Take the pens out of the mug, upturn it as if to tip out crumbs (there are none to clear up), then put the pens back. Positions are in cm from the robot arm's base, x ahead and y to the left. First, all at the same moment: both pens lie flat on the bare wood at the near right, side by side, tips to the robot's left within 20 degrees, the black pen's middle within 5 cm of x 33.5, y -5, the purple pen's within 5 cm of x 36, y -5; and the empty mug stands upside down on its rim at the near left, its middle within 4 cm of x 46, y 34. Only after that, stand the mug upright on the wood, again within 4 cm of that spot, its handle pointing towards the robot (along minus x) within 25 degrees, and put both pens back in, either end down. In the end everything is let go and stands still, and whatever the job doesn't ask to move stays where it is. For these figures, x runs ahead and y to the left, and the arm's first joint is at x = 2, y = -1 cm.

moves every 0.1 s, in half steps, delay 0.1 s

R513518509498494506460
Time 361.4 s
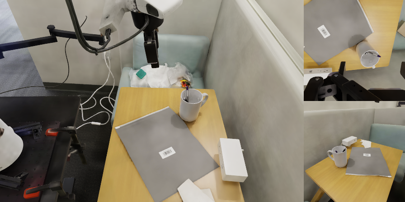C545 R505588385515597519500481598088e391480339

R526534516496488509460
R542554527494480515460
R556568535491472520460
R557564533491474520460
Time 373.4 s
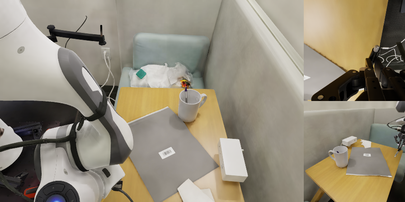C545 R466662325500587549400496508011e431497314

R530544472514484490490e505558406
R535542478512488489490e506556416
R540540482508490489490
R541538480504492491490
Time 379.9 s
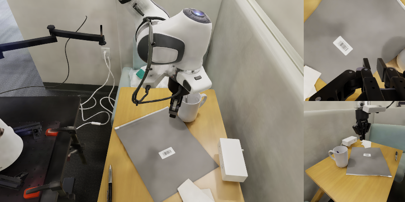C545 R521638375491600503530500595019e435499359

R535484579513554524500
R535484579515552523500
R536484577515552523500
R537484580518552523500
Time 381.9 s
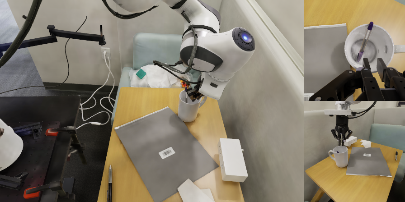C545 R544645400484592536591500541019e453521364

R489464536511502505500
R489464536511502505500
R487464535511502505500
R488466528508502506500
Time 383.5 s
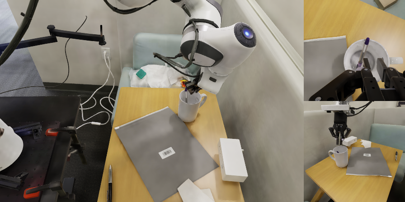C545 R542640405482590541592501539019e452520364

R504502498
R503502500
R503502500
R503502500
hold
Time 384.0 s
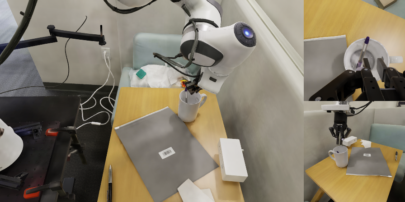C545 R542640405482590540592501539019e452520364

hold
hold
R497512505500496500500
R491524509500494500500
R488542514500490500500
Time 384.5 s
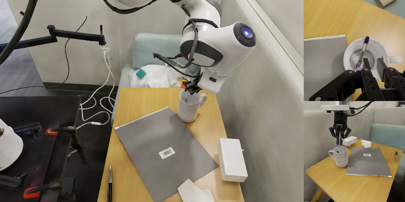C545 R542640405483590540592500539019e452520364

R486556520500486500500
R493550517501488498500
R495552518501490498500
R499548519503492500500
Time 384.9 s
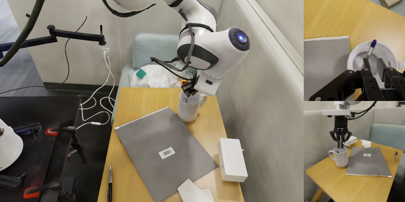C545 R539645407481590539591501542019e452522365

R502544518504492498500
R505536518504494498500
R507532517504494498500
R509528519504496498500
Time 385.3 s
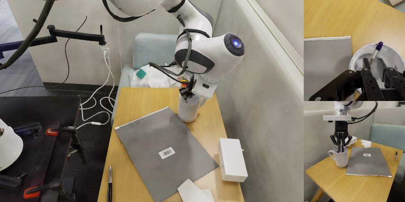C545 R538650408480590538590502544019e453524366

R509526519504496498500
R509526519504496498500
R509526519504496498500
R509526519506496499500
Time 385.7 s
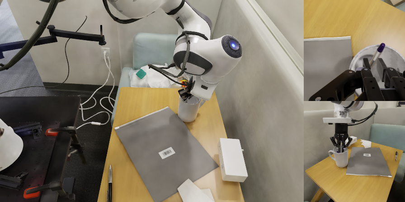C545 R537652409480591537590502544019e453525367

R509526519506496499500
R507524517506496499500
R511518515506496499500
R514512512504496498500
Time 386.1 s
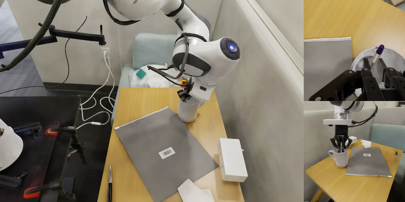C545 R536654409480590538590502544019e454526367

R515510513504496498481
R515510513504496498481
R514510512504498498483
R510510507503498500492
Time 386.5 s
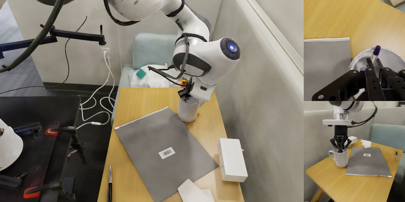C545 R537654410480590538589501545009e454526367

R505510503502498501492
R500510500502500501492
R496508499
R494508498
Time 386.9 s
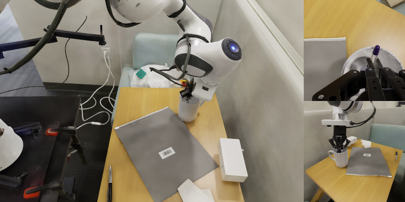C545 R539655411481590539589499546008e455528367

R494508498
R494508498
R494508498
R494508498
R494492498
R495476497
R494444498
R493412500
R487374505
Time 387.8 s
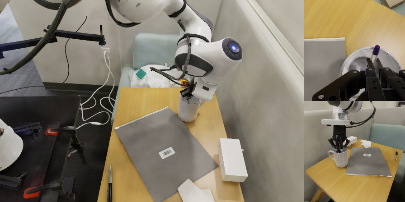C545 R540654412481590539589498546008e454527367

R476344510
R463338503494496505492
R451344493489492505492
R438378471485484504492
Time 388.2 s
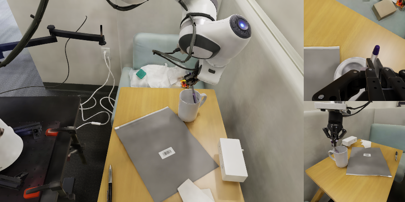C545 R542636416482589542588495547008e451520366

R431408452482476502492
R426444431478466499492
R424464417478456497492
R422476409477450494492
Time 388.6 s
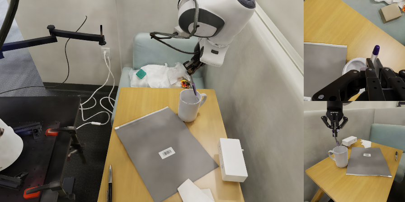C545 R538624413479591535581496559008e446512364

R424478407479448492492
R422478409480448491492
R422476409482446487492
R424476410483446486492
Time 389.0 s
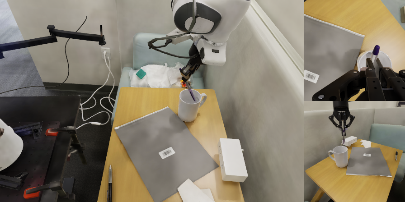C545 R531624403477595522563498578008e442507363

R427476409485446482492
R429478410487448481492
R429482410488448479492
R427488412489446480492
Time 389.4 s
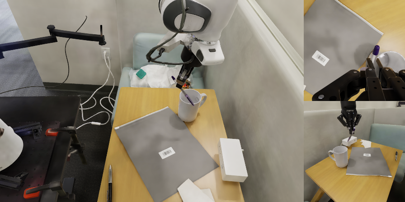C545 R525624393480597511539498592008e437501360

R426492414491446479492
R426500414492446480492
R426506414495446479492
R427512417497446480492
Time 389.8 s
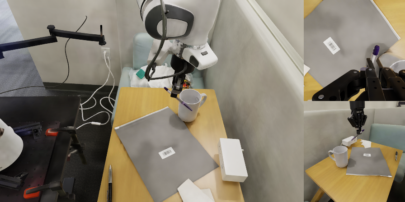C545 R520626383488599503514499599008e431495357

R427516419498446479492
R429520420499446480492
R429522420501446478492
R430522419502446480492
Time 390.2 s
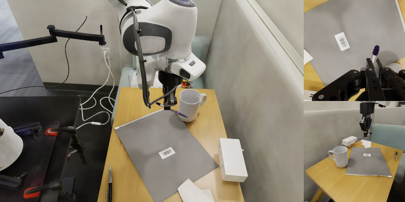C545 R514632373497600501487499599008e427492353

R432524420504444481492
R431524424507444480492
R432524430508446481492
R431524434511446481492
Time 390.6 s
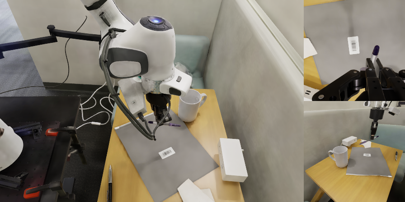C545 R508639362506600503460500592008e425491349

R435524437511446481492
R441518441512450484492
R451510451508460486492
R457512450506462487492
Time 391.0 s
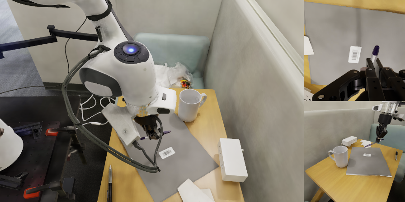C545 R501645354511599512439497579008e427491344

R466506461502470490492
R464514457505466489492
R468512465501472491492
R462520453505466489492
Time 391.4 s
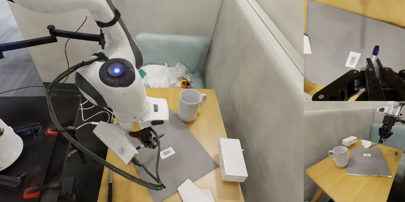C545 R497648349514597519427497568008e429491338

R457528443506458487492
R454536433509450487492
R453542428512446489492e513520416
R455544432516446492492e512522413
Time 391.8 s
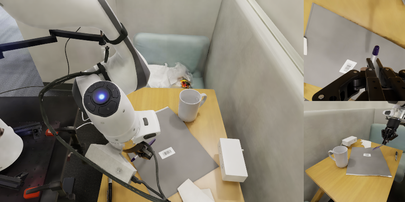C545 R491653341514596525414499552008e431493330

R458542438520446492492
R459540444520446492492
R458540446519444494492
R456542444518444495492
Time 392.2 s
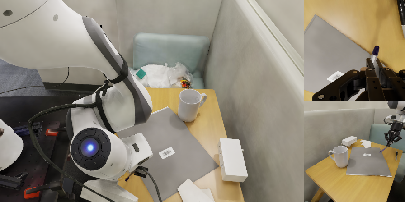C545 R485660331510592537404500528008e433498317

R459548451516452499492
R464548460513462499492
R471542472510470500492e506540436
R477538484507478500492e501538440
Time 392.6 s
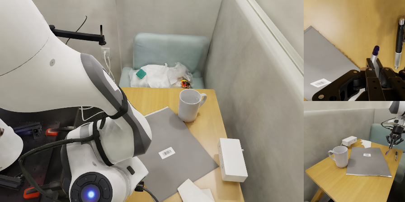C545 R481667324504589544400500507008e436504308

R481530492506486502492
R487526494503492502492
R490522498502492501492
R490516498499492502492e491518464
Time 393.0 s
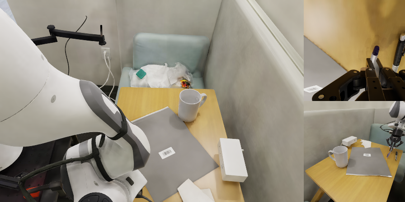C545 R480673323501588548400500502008e437509301

R489514495497492500492e488516462
R489514492
R487514491
R487510494
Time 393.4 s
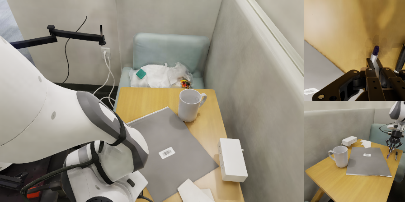C545 R480675323500587549400501499008e437513296

R489506495e492504487
R489504495495500504492e490502486
R486504495495500504492
R485502494
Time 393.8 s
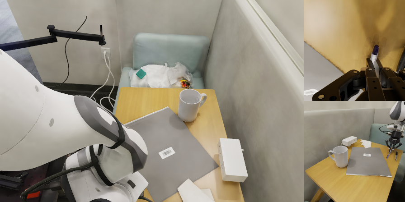C545 R480676323500587549400501498008e436514294

R485502494495500504492
R485502494495500504514
R486500495496500502511e486500485
R486500495497500500511e484500484
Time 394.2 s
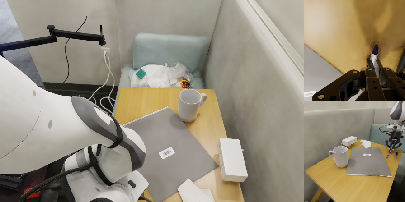C545 R480677323500588548400500499012e436514293

R490496500
R493496503
R498496503
R502496504
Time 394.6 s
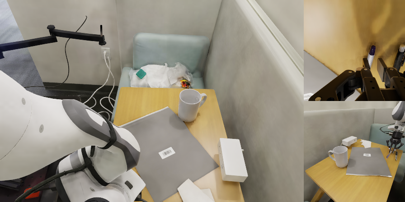C545 R478677322500588547400500499020e434515291

R503496502
R503496502
hold
hold
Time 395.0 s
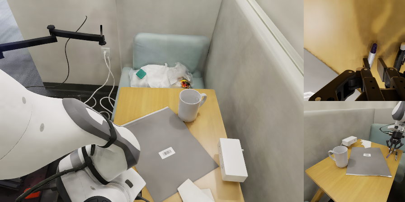C545 R478677323500588548400500499020e434514291

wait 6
R501486496
R501472496
R499454494
R497438498
R499426512499502504509
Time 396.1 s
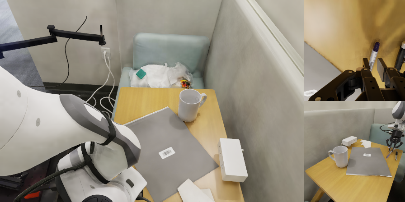C545 R480674321501588547400501499020e433512292

R504420525498508503509
R517424549492514504507e475436560
R523430568490520503500
R524444566490522503500
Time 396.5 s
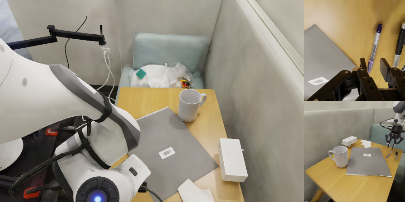C545 R483664325502590545400501503029e430505298

R527454566488524504500
R532460566486526502500
R538462571483528503500
R542458576483528503500
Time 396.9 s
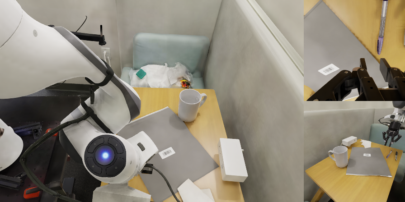C545 R488658335505592539401499515029e429499306

R542456579483530503500
R540458572483528503500
R540458568483528503500
R541458563485530504500
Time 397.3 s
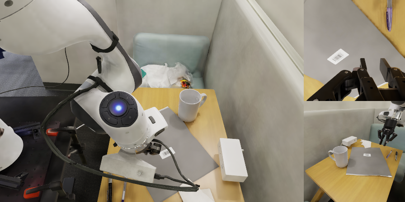C545 R495652347508594532404499527029e431496318

R545458564485530504500
R552458566485528504500
R554458570484528506500
R553460571485528507500
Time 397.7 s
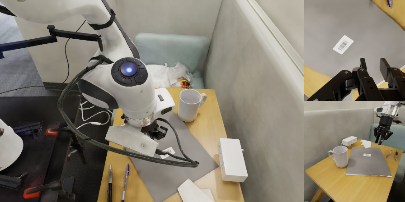C545 R500647358510597523409500541029e430493331

R552464576487528508500
R552466576488528511500
R549472569489528512500
R551480570489528512500
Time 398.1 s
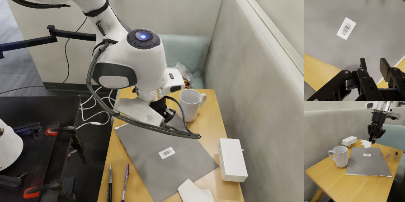C545 R507641370510598515415501553029e429492341

R553486571488528514500
R555494575488528514500
R558506580487530515500
R560514581487530515500
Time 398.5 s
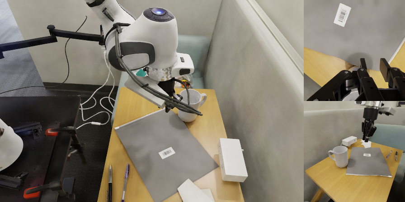C545 R514636381508599509424500565029e430493347

R564520582486530517500
R566522583486528517500
R568524584486528517500
R568526584486528517500
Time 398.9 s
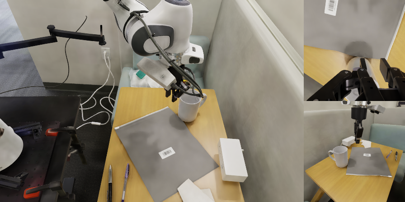C545 R521636393502600503435499576029e435498354

R564528582486528517500
R559530576487524515500
R553530567488520514500
R545528558489516512500
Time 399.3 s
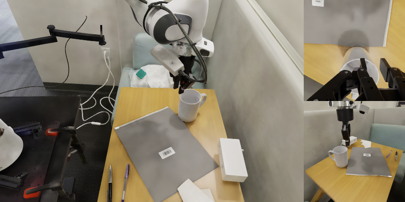C545 R528637404496600499447499585029e441506361

R533524543491512509500
R526522536493508510500
R520520534494508508500
R517518532494506508500
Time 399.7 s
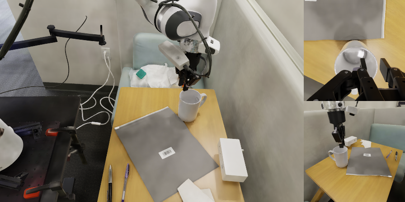C545 R533638409492600497453499588029e446512365

R514516532494506508500
R511516532494504508500
R509516533496504509500
R509518533497504508500
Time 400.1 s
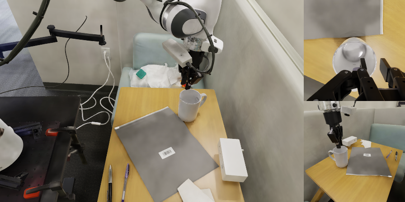C545 R535639412491599495457500590029e448516366

R506518529497504508500
R502516526498502506500
R499514522498500506500
R496514519498500506500
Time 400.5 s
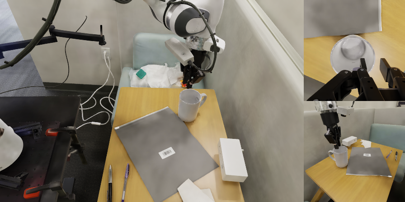C545 R537639413490599495459500591029e449518367

R493512517498500506500
R493512517498500506500
R491512516498498506500
R493512517
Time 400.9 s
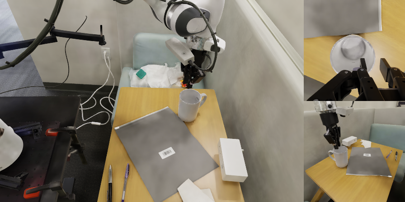C545 R537640414489599494459501591029e449519368

R495510514
R500506507
hold
R502498497
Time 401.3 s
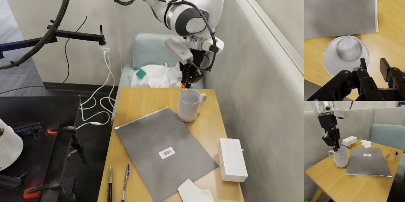C545 R536641416487599493459501591029e450521370

R501496496
R498496496
R497498498
R496498499
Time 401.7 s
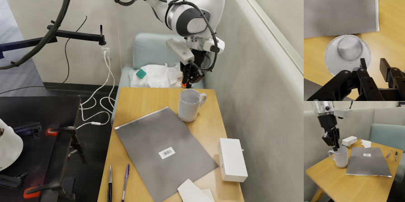C545 R537641416487599494458501591029e450522370

R497498498
R497498498
R497498498
R497498498
R496498499
R496498499
R496498499
R496498499
R496498499
R494498501
R494512501
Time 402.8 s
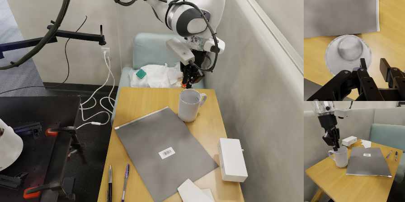C545 R537641416487599494458500591029e450522370

R496526502500496500500
R499544502
R503556502501494498500
R509558504
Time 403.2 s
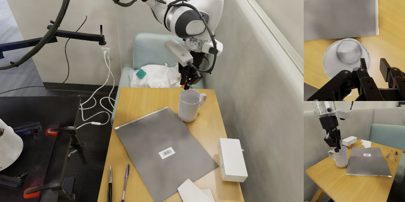C545 R534643415485599493457500590029e450522370

R515558506
R517554507502498494500
R519548508502498494500
R520542509502498494500
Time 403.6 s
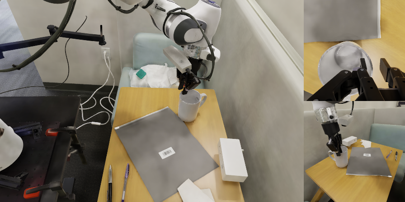C545 R533649415485599493456499590029e451524371

R520538509502500494500
R523536509502500494500
R523532509502500494500
R523528509502500494500
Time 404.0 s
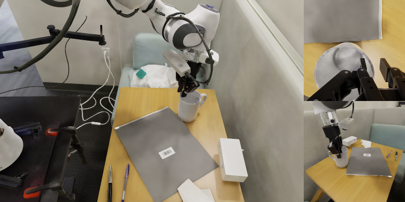C545 R533653415485599493455499590029e452526371

R525524510502500494500
R524520512502500494500
R524518512502500494500
R524514512502500494471
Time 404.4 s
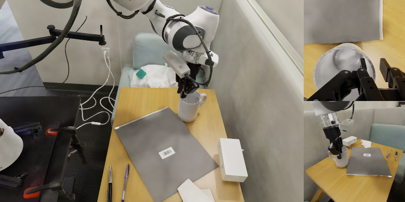C545 R533654414484599493456499590029e452526371

R525510510502500494471
R523510509501500496474
R519510508501500496483
R516510509501500496492
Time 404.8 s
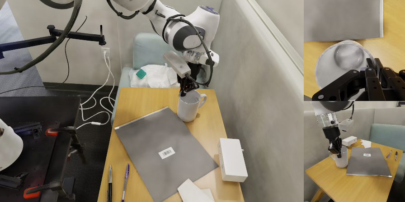C545 R534654415486599494456499590008e452527371

R514512508500500497494
R513512506500500497494
R513512506500500497494
R513512506
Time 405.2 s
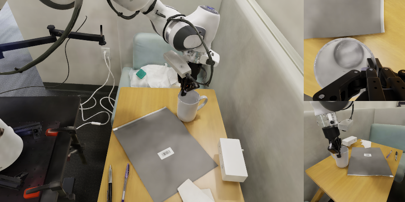C545 R534654415486599494456499590007e452527371

R509510504
R509510501
R507510500
R507510500
